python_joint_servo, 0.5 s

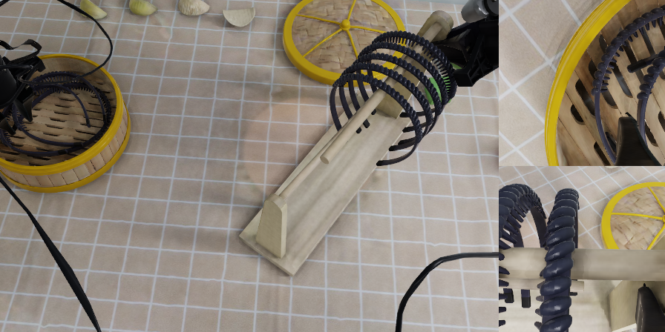R joints -4 126 -118 50 66 -77, 544 -187 194, 42 67 -62, 86 -52 2, 11. L joints 14 121 -103 -1 72 -43, 435 396 78, 5 2 -100, 83 -56 3, 24. Camera 6 0 753, 50 6 -86, 12 -99 0
right.servo_j([-0.072, 2.200, -2.065, 0.871, 1.156, -1.342])
right.gripper.move(0.011)
left.servo_j([0.239, 2.111, -1.804, -0.014, 1.264, -0.744])
left.gripper.move(0.024)

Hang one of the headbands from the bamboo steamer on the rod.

right.gripper.move(0.006)
left.servo_j([0.236, 2.163, -1.776, -0.016, 1.213, -0.762])
